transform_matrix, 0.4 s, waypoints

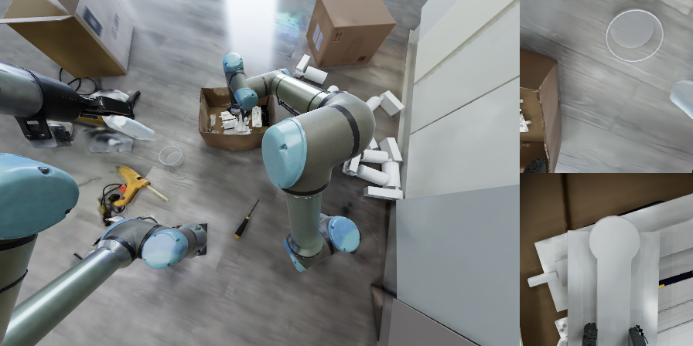R 619 47 65, -1 0 -100, 15 99 0, 21. L 372 367 423, 46 1 -89, -2 100 1, 88. Camera 76 6 771, 29 -6 -96, -7 -100 4
right matrix: -0.989 0.148 -0.013 0.619 0.148 0.989 0.000 0.047 0.013 -0.002 -1.000 0.065; gripper: 0.021
left matrix: -0.885 -0.016 0.465 0.372 -0.010 1.000 0.014 0.367 -0.465 0.008 -0.885 0.423; gripper: 0.088

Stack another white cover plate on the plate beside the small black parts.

right matrix: -0.996 0.092 -0.007 0.632 0.092 0.996 0.002 0.004 0.008 0.001 -1.000 0.066; gripper: 0.000
